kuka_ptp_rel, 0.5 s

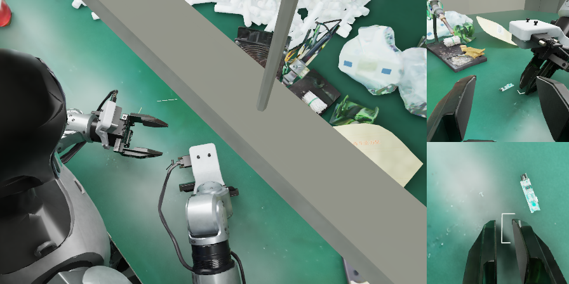R joints -45 -32 37 -25 30 80 20, 237 -31 14, 21 44 -87, 89 -46 -2, 13. L joints 21 21 -1 -29 -16 -6 -41, 203 73 99, 70 -72 -4, -72 -70 0, 55. Camera 126 -201 722, 23 31 -92, 80 -61 0

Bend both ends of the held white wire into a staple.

R: PTP_REL {A1 2.32, A2 -1.81, A3 -6.83, A4 -7.80, A5 2.06, A6 3.57, A7 0.71}
R: GRIP(53.6)
L: PTP_REL {A1 -3.80, A2 7.98, A3 7.47, A4 -1.46, A5 -5.24, A6 15.11, A7 1.16}
L: GRIP(32.5)
